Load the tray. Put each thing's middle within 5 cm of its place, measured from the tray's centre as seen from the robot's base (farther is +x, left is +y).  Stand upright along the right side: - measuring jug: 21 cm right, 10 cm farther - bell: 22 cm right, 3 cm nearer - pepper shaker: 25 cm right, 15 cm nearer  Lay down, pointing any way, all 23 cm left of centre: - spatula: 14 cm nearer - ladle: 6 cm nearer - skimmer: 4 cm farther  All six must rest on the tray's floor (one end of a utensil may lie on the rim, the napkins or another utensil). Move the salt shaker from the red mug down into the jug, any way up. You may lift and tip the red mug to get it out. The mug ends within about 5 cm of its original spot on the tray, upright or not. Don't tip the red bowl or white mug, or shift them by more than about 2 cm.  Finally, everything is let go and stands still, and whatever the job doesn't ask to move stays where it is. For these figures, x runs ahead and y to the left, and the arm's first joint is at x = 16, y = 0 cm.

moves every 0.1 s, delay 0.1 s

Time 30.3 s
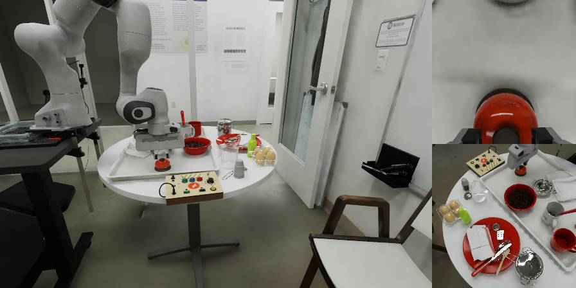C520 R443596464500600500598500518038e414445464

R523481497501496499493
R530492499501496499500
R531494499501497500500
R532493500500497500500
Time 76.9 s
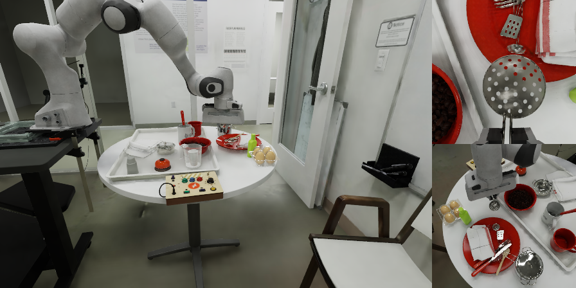C520 R509579504500600500598500482007e421458471

R491490530500490500493e498489515
R491491530500491500493e498490516
R490491532500491499493
R490491531500490499493
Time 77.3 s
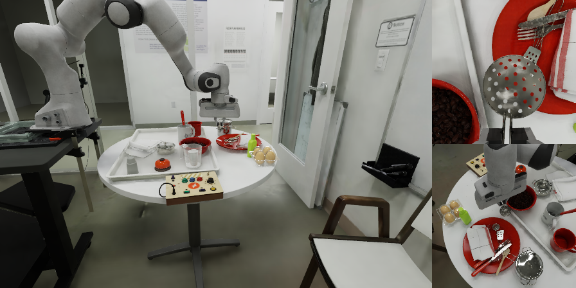C520 R505575517499600500600501496007e421454476

R489491529500491500493
R488491529500491500493
R487491529500491500493
R487492529500491500493
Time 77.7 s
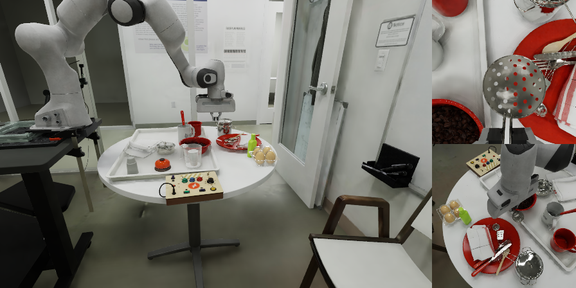C520 R500572530500600500600501510007e420451481

R486492528500491500493
R485492528500491500493
R484492528500491499493
R483492527500491499493
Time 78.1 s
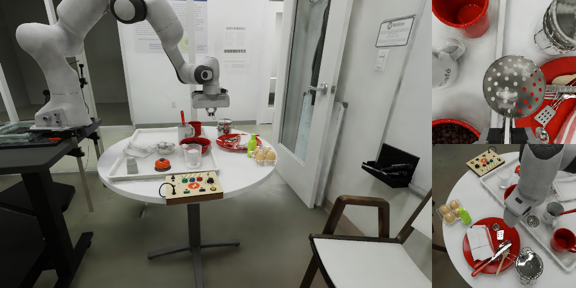C520 R494568542499600500597501523007e418448485

R481493526500490500493
R480493525500491500493
R479493524500491500493
R477494524500491499493
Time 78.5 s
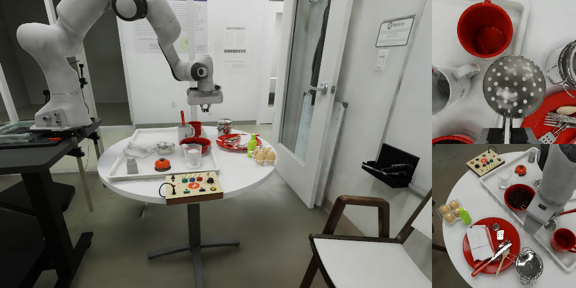C520 R486566554499600500593501537007e417445489

R477495523500491500493
R476496522500491499493
R475497521500491500493
R473498519500491499493
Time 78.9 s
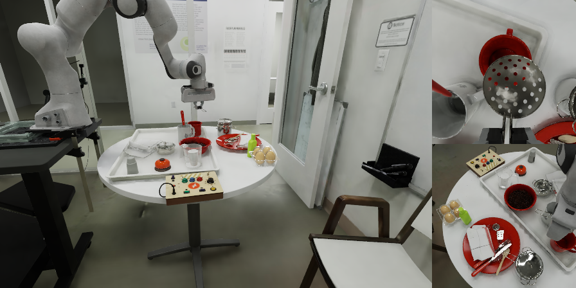C520 R475564564499600499587501549007e415442492

R473500517501491499493
R471502515501490499493
R471503515500491500493e494494511
R472506513500491500493e495495512
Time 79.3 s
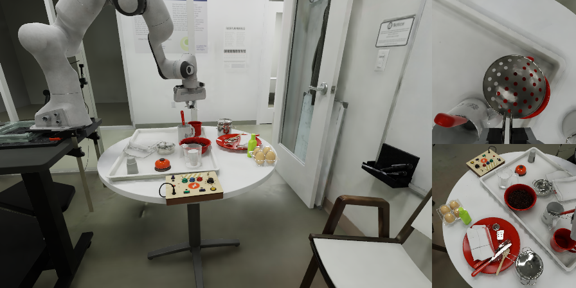C520 R463564571500600500579501561007e413440495

R471509512500491500493
R471512510501491500493
R475517507501491499493
R476521506501491499493
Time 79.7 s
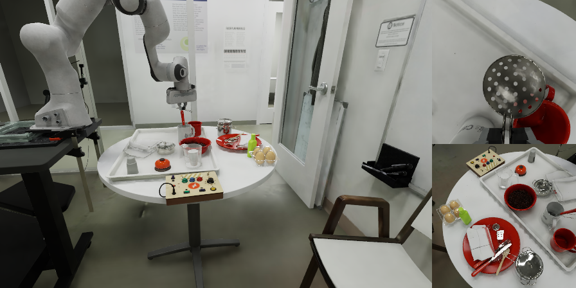C520 R450569575499600499570501572007e411439500

R477524506500491499493
R481526505501491499493
R484528504501491499493
R485530503501491500493
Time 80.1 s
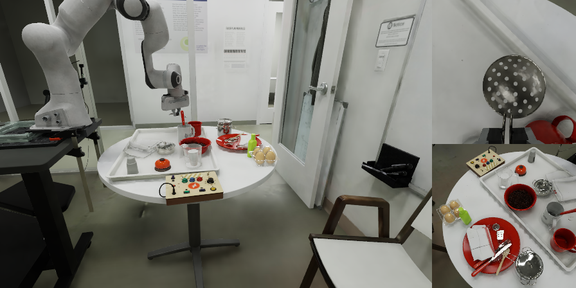C520 R440579577500600499559501581007e413443505

R490531503500491500493
R495532504500491499493
R496533503501491499493
R497520503501495500493
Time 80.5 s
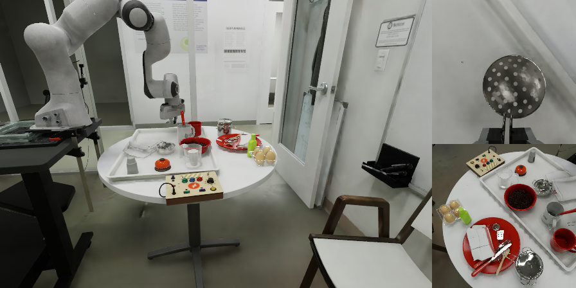C520 R435592577500600499547501588007e415452509

R500515503501496500493
R502515503500495499493
R499521502500495500493
R499518502501496500493
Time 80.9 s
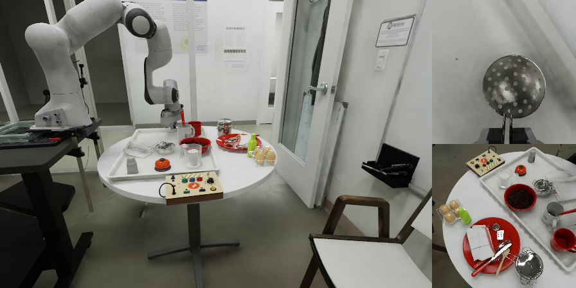C520 R434600577500600499541501591007e417458511

R502511502501497499493
R501509502501497499493
R500508503
R500508503
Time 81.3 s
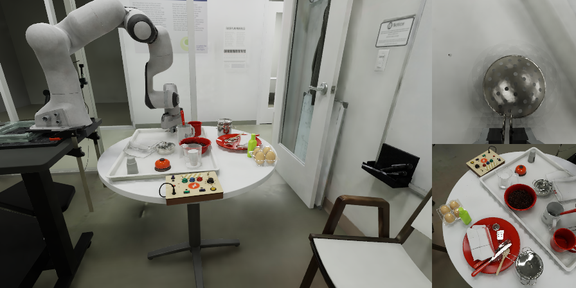C520 R434604577500600499537501593007e417463513

R501507502
R501508502
R501507502
R501504502500499500518
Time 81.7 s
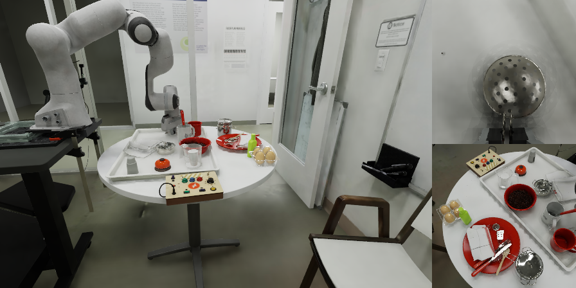C520 R434607577500600499537501593007e418465513

R500502503500499500518
R500501503500500500517
R500501502
hold
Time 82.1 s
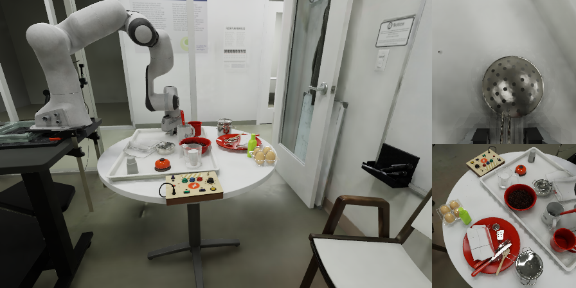C520 R434608577500600499537501593025e418466513

hold
hold
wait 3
R501486501500502500500
R501472501500504500500
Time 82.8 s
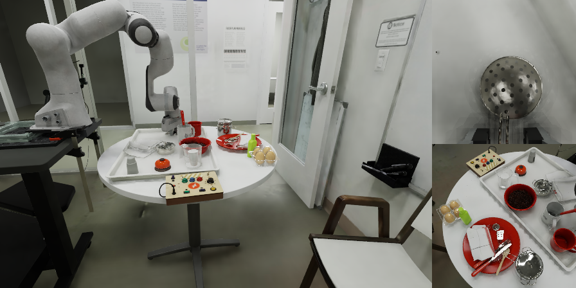C520 R434608578500600499537501593025e418465513

R504462500500508500500
R505464500500511500500
R509470502500512500526
R511470504500512500526
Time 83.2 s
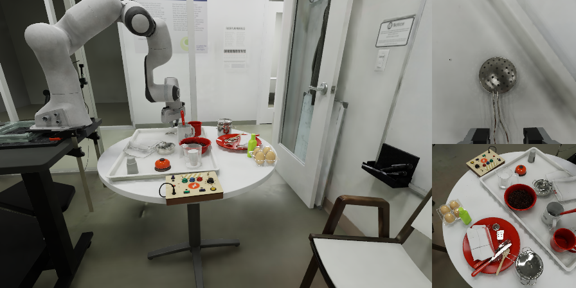C520 R437594579500600500549500587031e416455510

R515471505500512501515
R516472504500512501500
R519475503500512501500
R521476503499512500500
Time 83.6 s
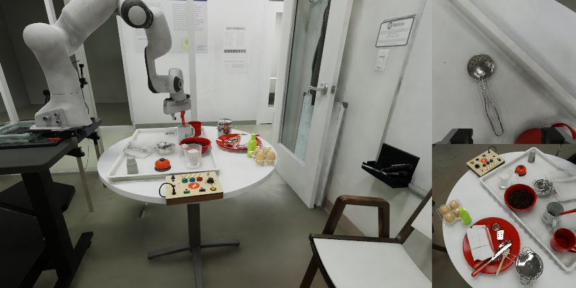C520 R444582581500600500564500577052e414448507

R523478502499512500500
R525479502500512500500
R527482499500512500500
R528484497500512500500
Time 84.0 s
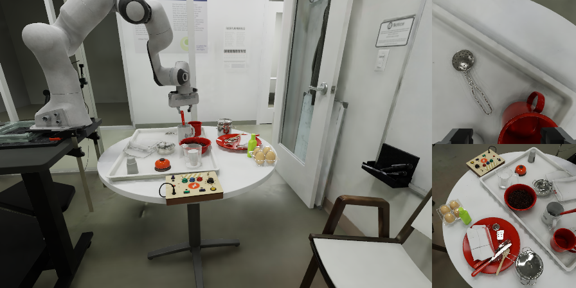C520 R455573582500600500577500564052e414445505

R528487496500512501500
R529489494500512501500
R530494491500512500500
R530497490500512500500
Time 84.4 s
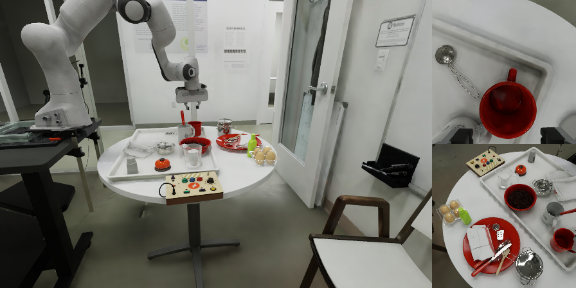C520 R468567579500600500588500548052e414445502

R528501487500512500500
R529502486500512500500
R527505484500512500500
R526507483500512501500
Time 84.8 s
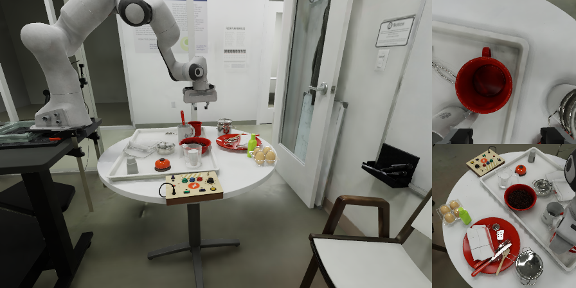C520 R480568573500600500595500531052e416449501

R525509481500512500500
R524510481500512500500e504510501
R522511480500512500500
R522511481500512500500
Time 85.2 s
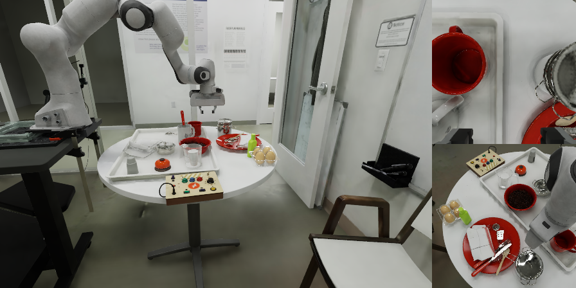C520 R491572564499600499599501513052e419453499

R522512480500512499500
R521514479500512500500
R520514479501512500500
R520514479501511500500
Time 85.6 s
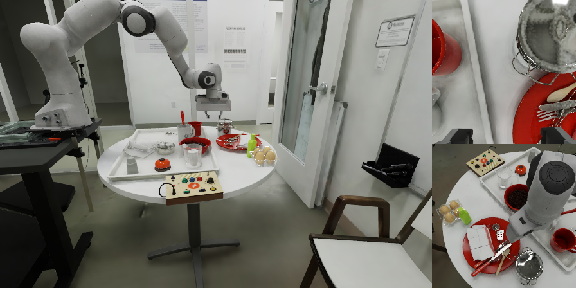C520 R499577555500600499600500495052e421459498

R519514478500511499500
R519514478500512499500
R518514479500512500500
R519514478500512500500
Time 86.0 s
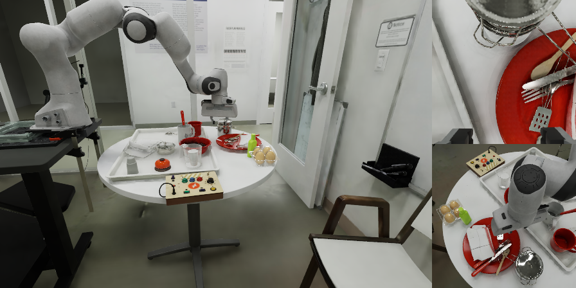C520 R507583545500600500597500477052e423465495

R511508488500507500500
R510507490500506500500
R510507490500507500500
R513509485500507500500
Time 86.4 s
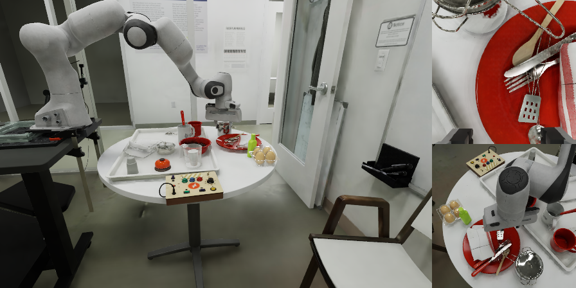C520 R512587538500600500594500465052e424471494

R507506492500504500500
R506503496500503500500
R506503496500504499500
R507506493500504499500
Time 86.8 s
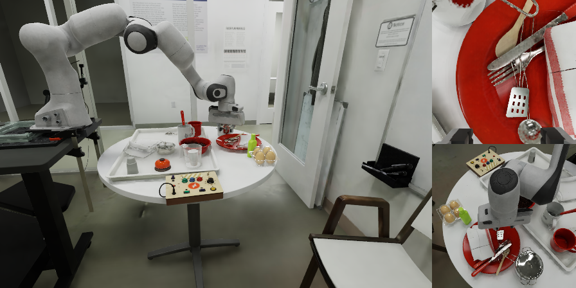C520 R515590534499600500591500459052e424475493

R505505495500503500500
R505502497500503500500
R505502497500503500500
R505503496500503500500
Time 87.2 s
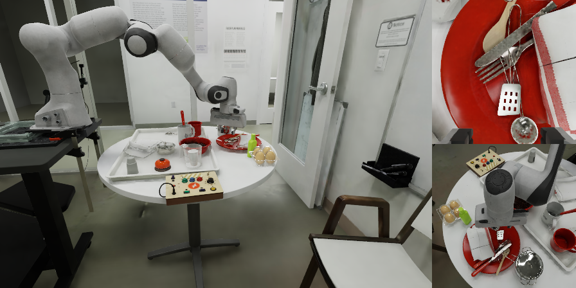C520 R517592532500600500589500454052e425478493

R504504496
R503501498
hold
hold
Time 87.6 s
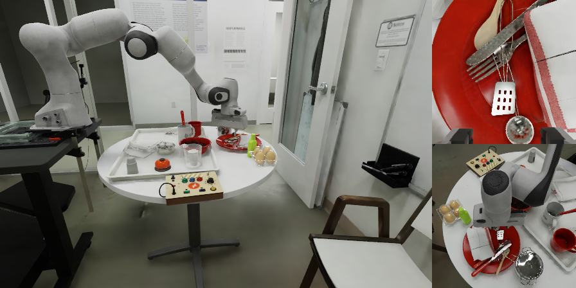C520 R518593530499600500588500452052e425481493

hold
R502511505500502499492
R503521508500504499492
R504522508500503500500
R504516505
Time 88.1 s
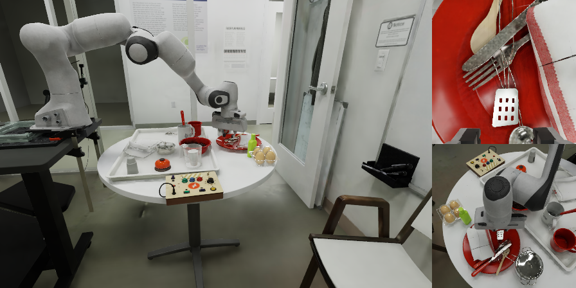C520 R519599533500600500586500450041e424486495

R504510501
R502512501500501499500
R500512502
R502508502
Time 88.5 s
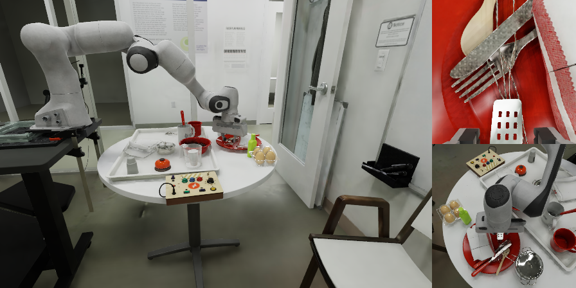C520 R519604533500600500586500449042e423494497

R502503501
R501504500
R500506500
R501508500
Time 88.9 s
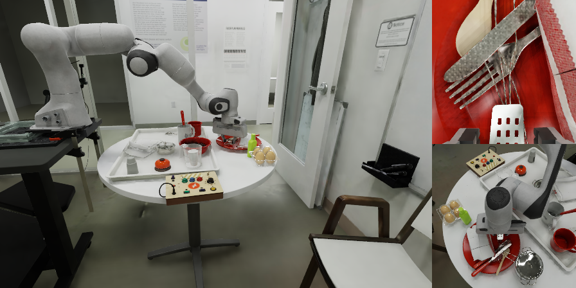C520 R520606534500600500586500448042e423496498

R501507500
R500500500
hold
hold
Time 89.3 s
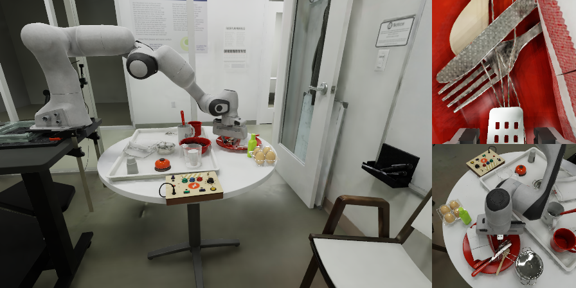C520 R520607534500600500586500448042e422499498

hold
hold
hold
hold
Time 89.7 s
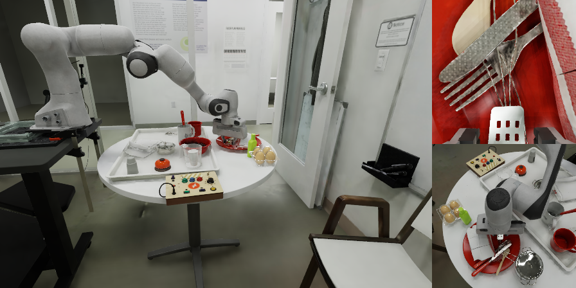C520 R520607534500600500586500448042e422498498

hold
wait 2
R502500502500500500494
R504500504500500501494
R503501504
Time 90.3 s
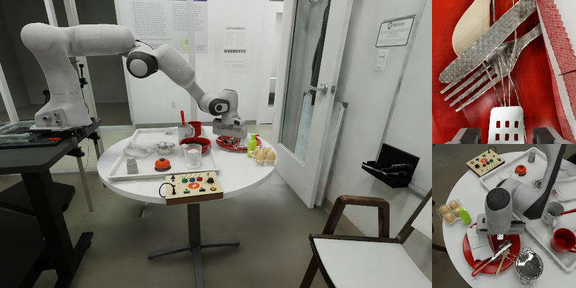C520 R520607534500600500586500448035e422498498

R501502503500500501505
R500503500
R501503500
R501503500
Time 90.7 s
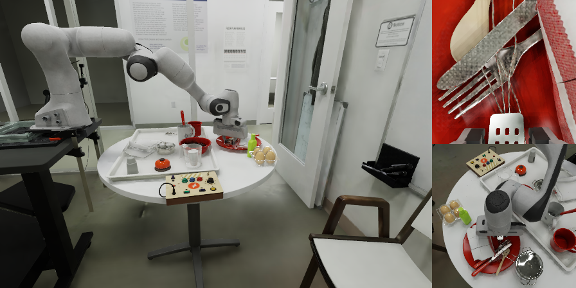C520 R521608535500600499586500448034e421501499

R500502501
hold
R500500500501500500466
R500500500501500500466
